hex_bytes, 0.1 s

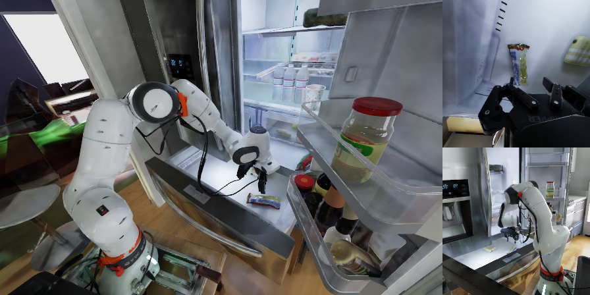R 155 693 622, 12 99 1, 31 -5 95, 79. Camera 863, -5 57 82, 100 9 0

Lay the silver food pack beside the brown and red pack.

7FA8077F97FC7FB8091D4
